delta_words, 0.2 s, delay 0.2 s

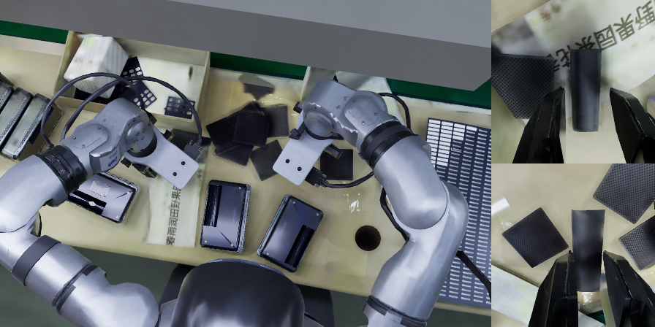R 103 877 192, -3 100 -7, -84 1 55, 21. L -138 918 168, 16 98 -14, -59 -2 -81, 34. Camera 935, 0 98 18, 100 0 0

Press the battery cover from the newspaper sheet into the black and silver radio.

R left 4 up 17 near 21 ccw 1 tipleft 1 close 10 L right 0 close 1
